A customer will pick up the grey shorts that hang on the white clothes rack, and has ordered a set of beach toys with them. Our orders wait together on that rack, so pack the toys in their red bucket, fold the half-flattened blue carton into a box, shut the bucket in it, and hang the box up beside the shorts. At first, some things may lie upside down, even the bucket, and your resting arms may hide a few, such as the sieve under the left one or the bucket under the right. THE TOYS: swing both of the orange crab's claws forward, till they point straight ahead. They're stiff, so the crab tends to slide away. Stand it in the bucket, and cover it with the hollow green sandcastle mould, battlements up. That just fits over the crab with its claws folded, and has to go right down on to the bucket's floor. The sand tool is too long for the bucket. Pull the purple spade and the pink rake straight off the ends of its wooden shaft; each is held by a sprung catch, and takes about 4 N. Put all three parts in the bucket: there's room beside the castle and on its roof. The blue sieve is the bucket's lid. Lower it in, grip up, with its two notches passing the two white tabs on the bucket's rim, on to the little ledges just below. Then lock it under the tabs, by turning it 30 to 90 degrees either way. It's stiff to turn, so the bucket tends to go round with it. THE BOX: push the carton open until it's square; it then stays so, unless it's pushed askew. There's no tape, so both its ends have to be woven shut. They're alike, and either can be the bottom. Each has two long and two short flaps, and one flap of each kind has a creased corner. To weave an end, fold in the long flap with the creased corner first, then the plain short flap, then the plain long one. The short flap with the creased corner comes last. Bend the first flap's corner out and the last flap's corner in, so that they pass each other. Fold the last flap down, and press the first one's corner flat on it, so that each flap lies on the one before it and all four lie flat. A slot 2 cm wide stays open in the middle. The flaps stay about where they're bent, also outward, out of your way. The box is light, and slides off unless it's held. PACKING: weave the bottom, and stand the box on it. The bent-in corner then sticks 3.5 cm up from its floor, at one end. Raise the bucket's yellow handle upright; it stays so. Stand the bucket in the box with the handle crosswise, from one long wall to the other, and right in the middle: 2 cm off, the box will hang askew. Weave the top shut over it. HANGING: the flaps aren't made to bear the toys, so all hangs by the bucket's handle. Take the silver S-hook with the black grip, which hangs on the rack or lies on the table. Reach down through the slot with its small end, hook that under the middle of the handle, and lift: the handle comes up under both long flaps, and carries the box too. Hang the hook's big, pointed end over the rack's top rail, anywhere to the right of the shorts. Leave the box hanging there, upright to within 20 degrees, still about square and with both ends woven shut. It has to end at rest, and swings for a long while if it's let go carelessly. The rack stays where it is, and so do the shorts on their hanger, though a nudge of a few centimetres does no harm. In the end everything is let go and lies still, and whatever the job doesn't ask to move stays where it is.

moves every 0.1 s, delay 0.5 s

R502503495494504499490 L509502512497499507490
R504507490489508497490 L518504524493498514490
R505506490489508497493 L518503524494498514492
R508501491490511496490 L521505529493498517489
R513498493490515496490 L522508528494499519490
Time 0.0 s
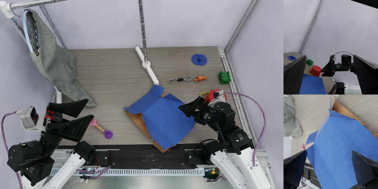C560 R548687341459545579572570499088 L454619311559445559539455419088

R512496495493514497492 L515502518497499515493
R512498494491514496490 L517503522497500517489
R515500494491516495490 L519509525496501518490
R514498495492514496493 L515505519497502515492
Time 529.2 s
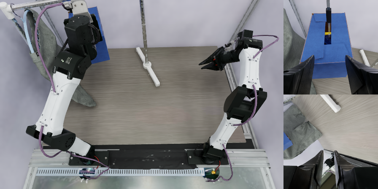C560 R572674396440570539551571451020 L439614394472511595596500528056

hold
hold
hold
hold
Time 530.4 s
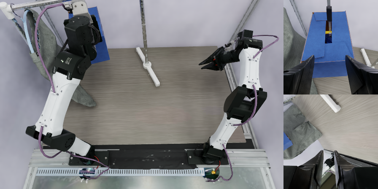C560 R572674396440570539551571451020 L439614394472511595596501528056

done
